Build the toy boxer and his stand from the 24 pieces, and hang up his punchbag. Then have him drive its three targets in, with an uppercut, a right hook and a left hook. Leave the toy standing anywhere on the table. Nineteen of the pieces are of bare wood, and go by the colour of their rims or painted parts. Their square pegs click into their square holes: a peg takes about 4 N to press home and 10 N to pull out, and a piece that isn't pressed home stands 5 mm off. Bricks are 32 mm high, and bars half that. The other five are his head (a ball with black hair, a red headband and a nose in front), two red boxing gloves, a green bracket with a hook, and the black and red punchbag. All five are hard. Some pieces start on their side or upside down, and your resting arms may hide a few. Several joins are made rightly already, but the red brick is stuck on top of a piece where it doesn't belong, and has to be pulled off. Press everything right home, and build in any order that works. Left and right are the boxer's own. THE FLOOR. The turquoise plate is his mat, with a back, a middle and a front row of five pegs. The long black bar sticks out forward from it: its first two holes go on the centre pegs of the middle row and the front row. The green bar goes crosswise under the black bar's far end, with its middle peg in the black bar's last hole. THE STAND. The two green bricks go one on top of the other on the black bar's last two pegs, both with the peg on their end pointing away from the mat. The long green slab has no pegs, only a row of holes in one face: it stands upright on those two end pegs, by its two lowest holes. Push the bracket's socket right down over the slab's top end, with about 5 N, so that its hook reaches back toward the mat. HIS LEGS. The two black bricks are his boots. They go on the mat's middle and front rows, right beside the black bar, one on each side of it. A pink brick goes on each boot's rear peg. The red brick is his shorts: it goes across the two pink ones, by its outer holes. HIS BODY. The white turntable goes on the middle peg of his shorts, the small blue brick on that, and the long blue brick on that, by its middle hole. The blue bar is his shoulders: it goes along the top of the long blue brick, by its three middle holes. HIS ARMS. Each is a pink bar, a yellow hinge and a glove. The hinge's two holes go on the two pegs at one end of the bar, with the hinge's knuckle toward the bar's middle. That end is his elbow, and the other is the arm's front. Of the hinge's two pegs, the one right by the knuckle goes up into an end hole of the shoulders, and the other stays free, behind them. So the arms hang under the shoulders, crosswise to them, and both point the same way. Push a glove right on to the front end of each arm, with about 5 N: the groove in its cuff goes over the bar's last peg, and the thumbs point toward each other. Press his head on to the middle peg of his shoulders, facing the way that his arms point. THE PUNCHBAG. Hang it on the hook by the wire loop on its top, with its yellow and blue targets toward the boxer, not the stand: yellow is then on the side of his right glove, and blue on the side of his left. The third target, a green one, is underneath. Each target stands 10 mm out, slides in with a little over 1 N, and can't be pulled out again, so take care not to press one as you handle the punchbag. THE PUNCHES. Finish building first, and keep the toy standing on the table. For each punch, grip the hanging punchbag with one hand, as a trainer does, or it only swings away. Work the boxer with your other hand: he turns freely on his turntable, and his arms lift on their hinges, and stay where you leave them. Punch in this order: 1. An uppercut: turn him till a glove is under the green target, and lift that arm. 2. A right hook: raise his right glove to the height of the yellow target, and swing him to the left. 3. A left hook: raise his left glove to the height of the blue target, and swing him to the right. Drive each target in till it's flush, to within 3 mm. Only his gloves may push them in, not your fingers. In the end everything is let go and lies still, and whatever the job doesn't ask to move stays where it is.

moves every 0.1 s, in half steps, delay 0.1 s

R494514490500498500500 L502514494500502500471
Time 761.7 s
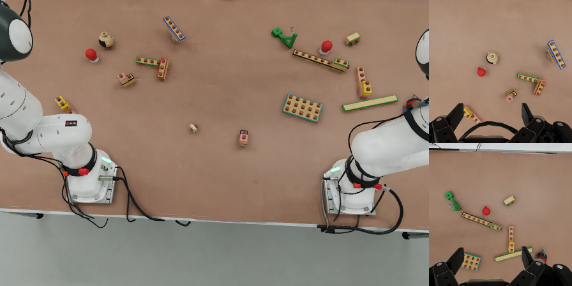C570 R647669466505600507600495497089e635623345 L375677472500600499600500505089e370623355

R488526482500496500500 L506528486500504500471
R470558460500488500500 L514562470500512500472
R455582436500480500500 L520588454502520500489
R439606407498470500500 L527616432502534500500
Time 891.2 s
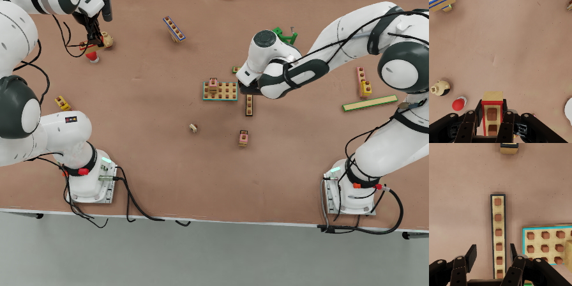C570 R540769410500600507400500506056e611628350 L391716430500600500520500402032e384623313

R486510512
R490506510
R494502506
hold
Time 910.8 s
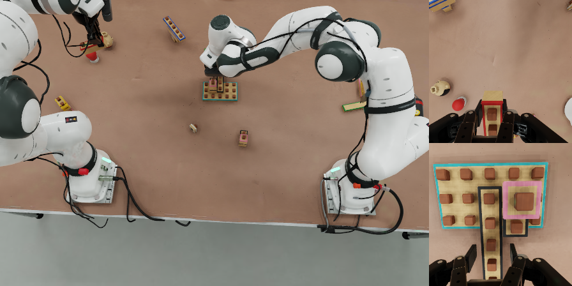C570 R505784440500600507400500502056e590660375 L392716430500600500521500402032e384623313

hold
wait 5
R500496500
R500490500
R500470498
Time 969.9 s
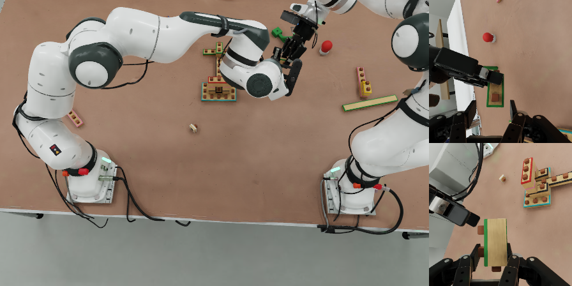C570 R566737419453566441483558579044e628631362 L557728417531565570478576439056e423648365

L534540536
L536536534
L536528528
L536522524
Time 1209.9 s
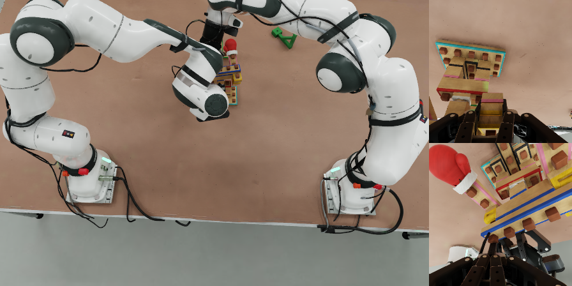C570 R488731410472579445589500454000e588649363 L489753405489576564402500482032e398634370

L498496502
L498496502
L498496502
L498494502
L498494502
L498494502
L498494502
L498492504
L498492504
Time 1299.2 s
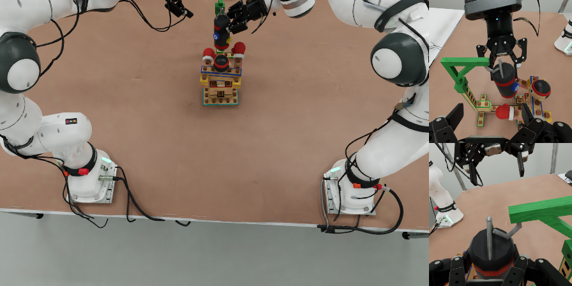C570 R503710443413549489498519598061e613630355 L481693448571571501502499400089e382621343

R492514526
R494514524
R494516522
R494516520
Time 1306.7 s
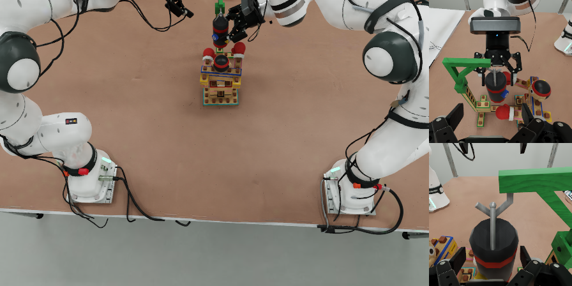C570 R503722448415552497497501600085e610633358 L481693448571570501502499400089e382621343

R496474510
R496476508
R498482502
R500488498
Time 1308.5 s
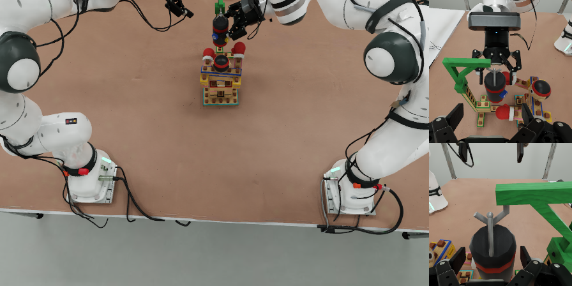C570 R502719449414551499498499600085e610632358 L481693448571570501502499400089e382621343

hold
R504498502 L512510500502500502500
R508496502 L524520502
R526486502 L546538506504498500500
R542476502 L564554509506498500500
R582456499496500500470 L566560509
R616440493494500502470 L560562507
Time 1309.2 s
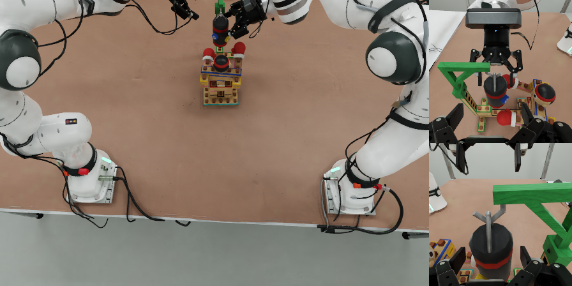C570 R505718450414551500500499600085e612631357 L487696449572570503503501400089e382622346

R642470473466508510470 L542550508
R658506450440516519486 L528538510502500506500
R639554435416522525500 L518524510504500506500
R613584431404526531500 L514514510504500506500
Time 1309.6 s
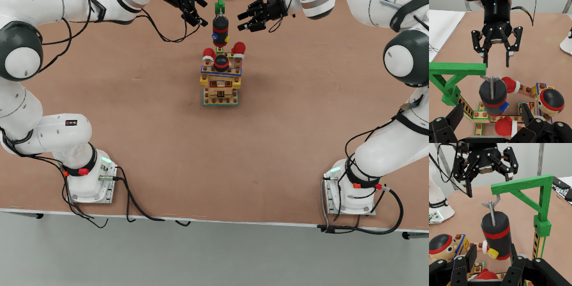C570 R524713448411545497506518598055e619627352 L493703448572569503503501400089e382623352

R583600431396524531500 L510508508504500506500
R563608435394520531500 L508506506
R543616440398514527500 L508506506
R529624446402512527500 L508506506
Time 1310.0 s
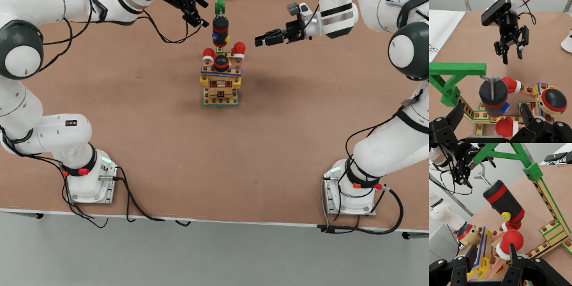C570 R539726436404527491511565575055e623628356 L494704449572569503503502400089e382623353

R500600460426506521500 L506506508
R476576474448504517500 L506504506
R462542490472500510500 L506502504
R458516500486498506500 L502502504
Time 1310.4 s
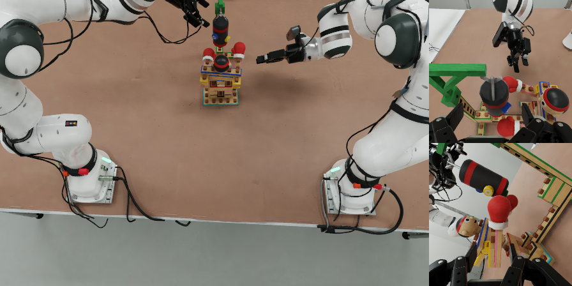C570 R540742428402514488507589545055e623635367 L495704449571570504503503400089e382624354

R466500508494496504500
R474496512
R484500514
R490504514
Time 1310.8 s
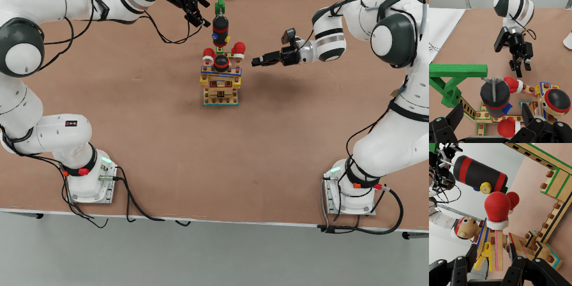C570 R536742427402512487505591542055e621636369 L495705450571571504503503400089e382624355

R492506512
R492508512
R492508510
R494510508
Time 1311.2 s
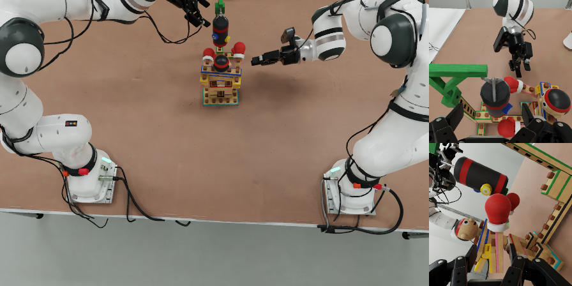C570 R536741427402512487505591542055e621637369 L495705450571571504503503400089e382624355

R496508506
R500504502
hold
R504496500
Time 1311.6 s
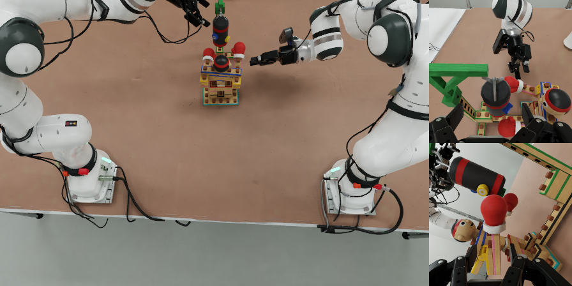C570 R535743428402511486504591541055e620638371 L495705450571571504503503400089e382624355

R504496500
R502496498
R500496496
R500496496
R500496496
R502496498
R502496498
R502496498
R502496498
R502496498
R502496498
hold
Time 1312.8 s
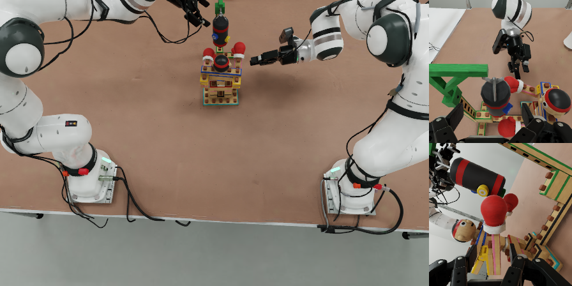C570 R535743429402511486504591541055e620638371 L495704450571571504503503400089e382624355

hold
hold
R502502496
R502502496
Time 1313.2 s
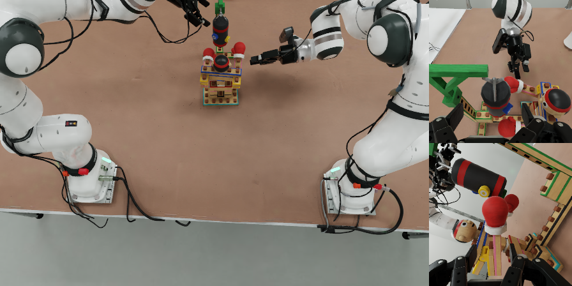C570 R535742429402511486504591541055e620638371 L495704450571571504503503400089e382624355

R502502498
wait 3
R492502496 L508508498
R484504494 L514516498500502498500
R468506490 L528530500
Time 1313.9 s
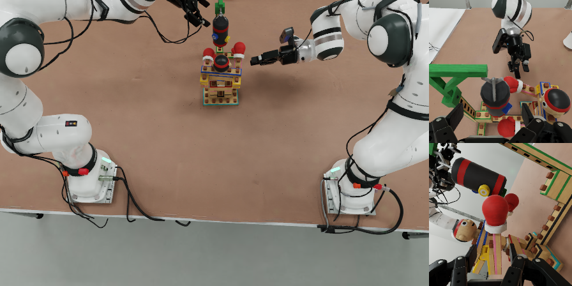C570 R535742428402511486504591541055e620638370 L495704449571571504503503400089e382624355

R450506489 L538542504
R438508489 L546550510
R432510489 L552554513
R440510493 L552550515
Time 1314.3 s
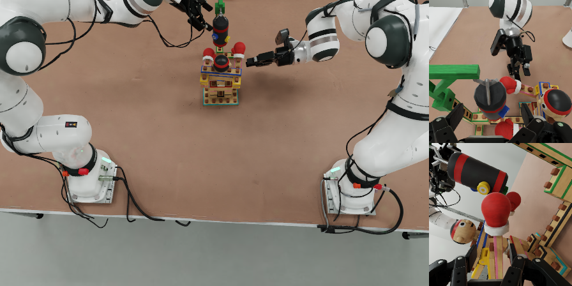C570 R531743427402511486504591541055e619638370 L498708448570571503501503400089e383624357

R448510499 L550542519
R460510506502502500492 L542528522498498496492
R470510510502502500492 L536516522498498494492
R478508512502502502492 L528506524500498494492
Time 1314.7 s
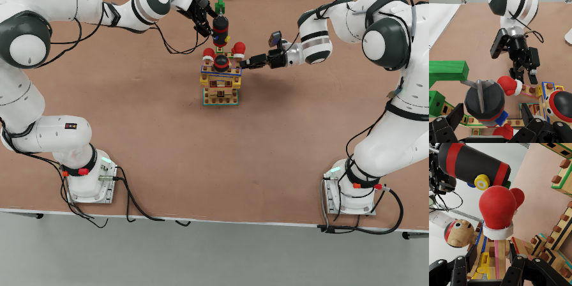C570 R523743424402512486505591541051e616638369 L503715447569572503501502400085e384627363

R482508514 L524502522
R486508514 L520500520
R486508512 L520500520
R486508512 L518500518
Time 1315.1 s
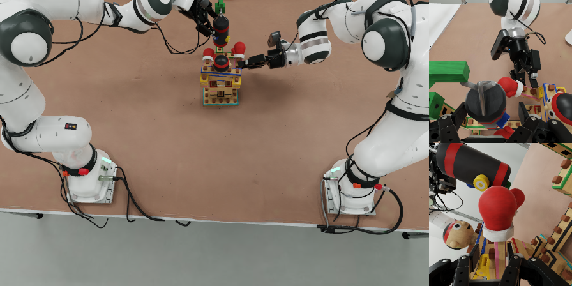C570 R522743424402512486505591541047e616638369 L503716448570572502501502400081e384628364

R486508512 L518500518
R488510512 L518502516
R490512510 L514502512
R494512508500500500460 L510500506498500498460
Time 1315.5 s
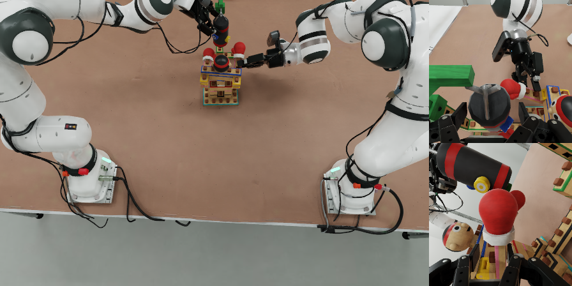C570 R521743425402511487505591541047e616638369 L505716449571571503502503400081e384628366

R498510504500500500460 L504498502498500500460
R500504502500500500460 L500496498500500500460
R502500500500500500470 L498496496500500500460
R502498498500500500473 L498496494500500500460
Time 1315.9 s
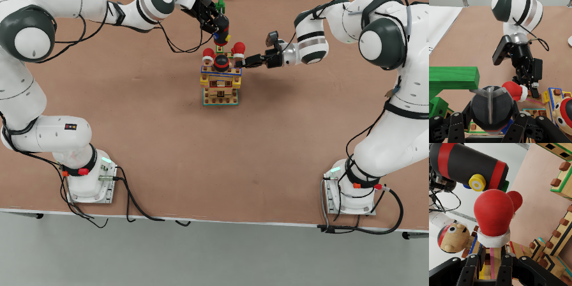C570 R520744426402511487505591541027e615640371 L506716451571570503502502400061e384630368

R502498498500500500473 L498496494500500500460
R502498498500500500473 L498496494500500500460
L498496496
L496496496
L496496496
L496496496
L496498496
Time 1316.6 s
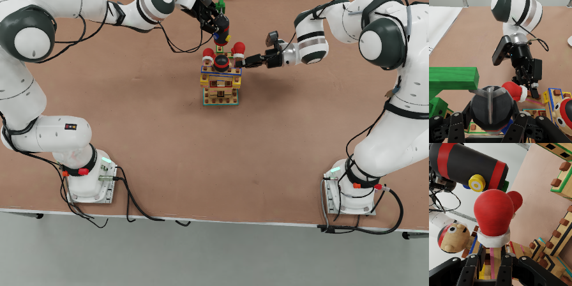C570 R520744426402511487505591541027e615640371 L506716450571570503502502400061e384630368

L496498496
L494500498
L494502498
L494502498
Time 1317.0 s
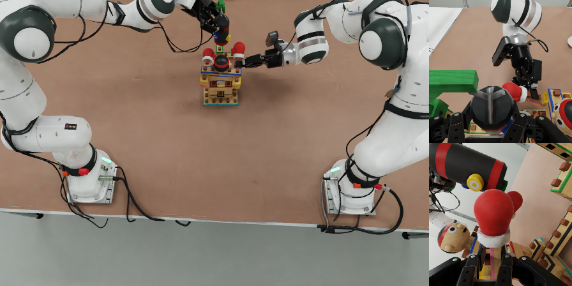C570 R520744426402511487505591541027e615640371 L506715450571570503502503400061e384629368

L494504496
L496502498
L496502498
hold
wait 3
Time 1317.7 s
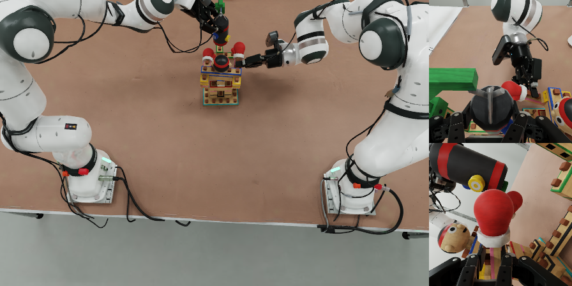C570 R520744426402511487505591541027e615640371 L506716450571570503502502400061e384629368

hold
R502502500494500500490
R500504500490500500490
R500510498476500502490
R498514496464500502490
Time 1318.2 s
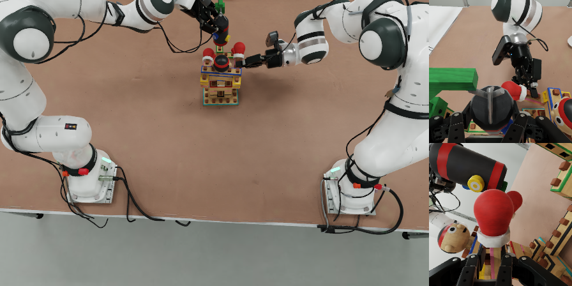C570 R520744425402511487505592540027e615640371 L506716450571570503502502400061e384629367

R498520494452500504490
R498522494444498509490
R494522498444492509490
R490522502444486509490
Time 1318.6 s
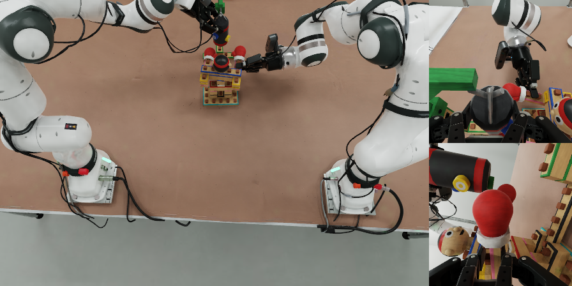C570 R521747424401508486505598520027e615642373 L506716450571570503502502400061e384629367

R482516514460470504490
R476512524474454502490
R470508530486442500490
R466508532492438500490
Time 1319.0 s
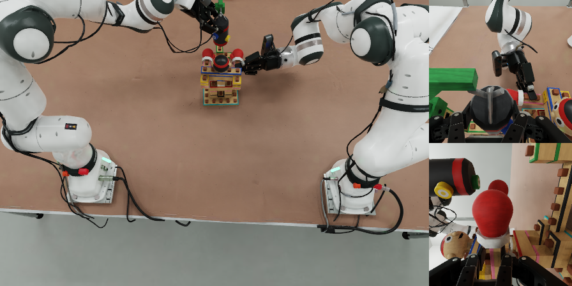C570 R520748425404503474502600503027e615649380 L506716450571570503502502400061e384629367

R464508530494438500490
R462508526494438500490
R464508524496442502490
R464506520500448502490
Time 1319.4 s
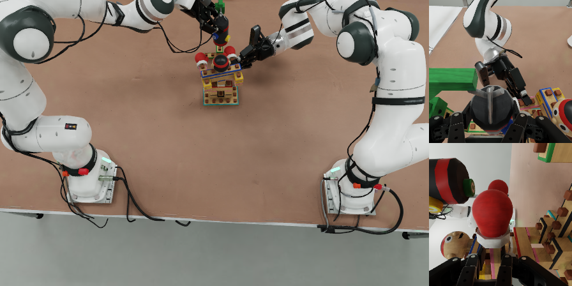C570 R516748428414503448501600503027e612662388 L506716450571570503502502400061e384629367

R472504516508462504490
R478500514514474508490
R484498510518484508490
R486498508520490508490
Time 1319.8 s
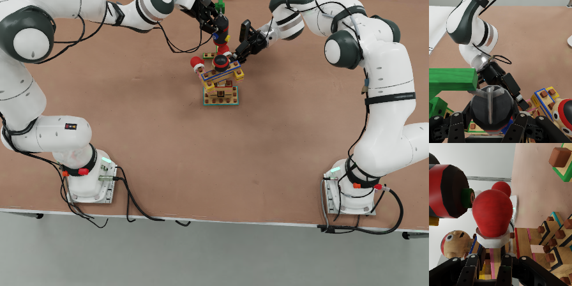C570 R513748430423502436498600506027e609673392 L506716450571570503502502400061e384629367

R488498506518492508490
R490498504516494506490
R490498504514494504490
R490500502512496504490
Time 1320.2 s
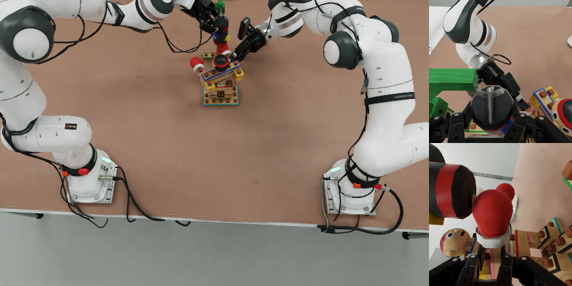C570 R513747431425504434493599514027e608674392 L506715450571570503502502400061e384629367

R490500502510496502490
R490500502510496502490
R490500502508496500490
R490500502508496500490
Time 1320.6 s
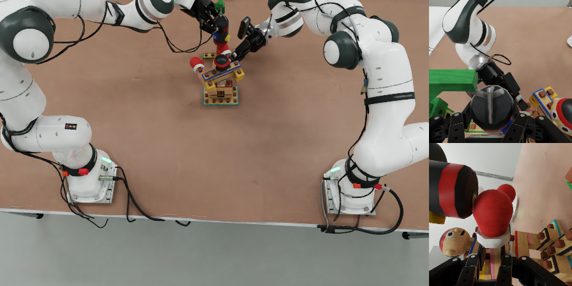C570 R513747431425504434491598516027e608674392 L506715450571570503502502400061e384629367

R490500502506496498490 L500504500
R490500500506496498490 L500506500
R492500500 L502506500
R492502498 L502508500
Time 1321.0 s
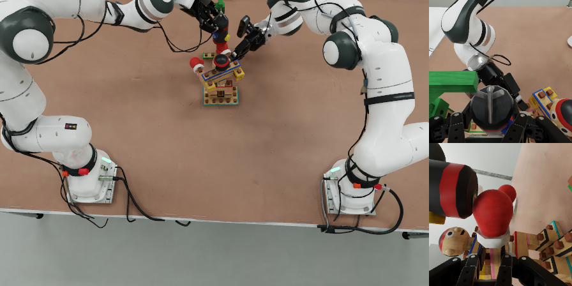C570 R512747431426506433491598519027e608674392 L506714450571570503502503400061e384629367

R494502498 L502510500
R496502498 L502510500
R496502498 L500510500
R496502498 L500510500
R498504496494500498490 L500510500
R498506496488500496490 L500510500
R500510494476502490490 L500510500
R502516492466502482490 L500510500
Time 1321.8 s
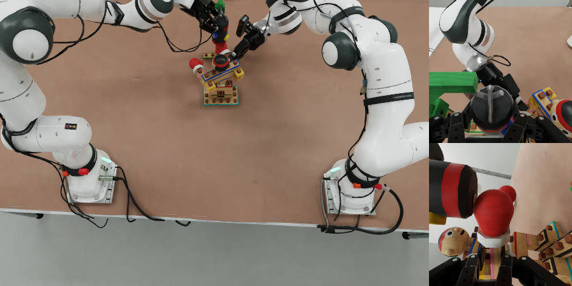C570 R512746431426507433492598519027e607674392 L506714450571570503502503400061e384629367

R512518488464518484490 L502508502
R522518486466534490490 L504502504
R530516480474550494490 L506502504
R540514474480560494490 L506502504
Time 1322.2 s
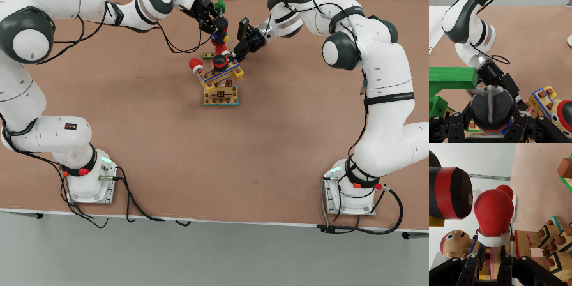C570 R512747431423503437497600508027e608673391 L505715450571570503502502400061e384629367

R544510464488566494490 L506502504
R548508456492568492490 L506502504
R545506448494568492490 L506502504
R545506444494566492490 L504500502
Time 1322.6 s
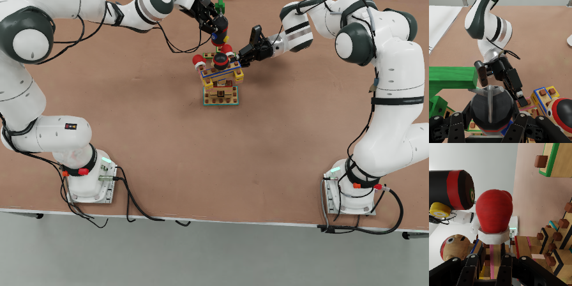C570 R515748430408499461497600505027e612660386 L505716450571570503502502400061e384629367

R540500452510552492490 L504500502
R534496462526536490490 L504498500
R526490474540522490490 L504498500
R522486482548512488490 L504498498
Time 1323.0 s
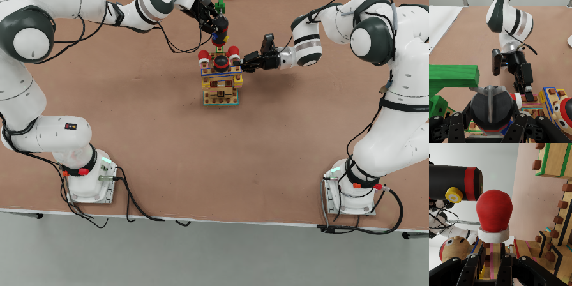C570 R518747427401501483499599511027e615648379 L505716450571570503502502400061e384629368

R520486484550508489490 L504498498
R520486484550508489490 L504498498
R520486482552508489490 L504498498
R522488482552508489490 L502498498
